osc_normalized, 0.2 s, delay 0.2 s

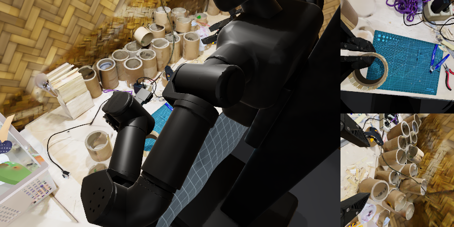R 373 -326 205, 77 23 -60, 29 -96 0, 108. L 247 249 86, 4 -27 -96, -99 -14 0, 12. Camera -167 540 865, 41 -47 -79, -75 -66 0

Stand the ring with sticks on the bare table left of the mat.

[0.000, 0.000, 0.000, 0.000, 0.000, 0.000, -1.00, -0.063, 0.234, -0.014, -0.005, -0.003, -0.006, 0.99]
